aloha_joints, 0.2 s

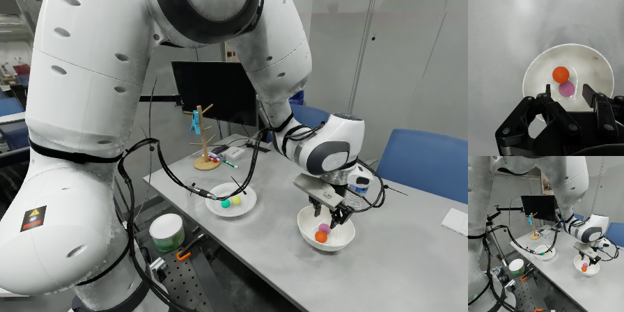R joints -3 29 -4 -123 3 151 -7, 564 -72 111, 0 0 -100, 4 100 0, 56. Camera 92 -326 625, 44 75 -49, 84 -54 -6
[-0.054, 0.499, -0.071, -2.141, 0.059, 2.642, -0.122, 0.64]

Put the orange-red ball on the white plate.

[-0.055, 0.498, -0.069, -2.148, 0.060, 2.650, -0.121, 0.64]
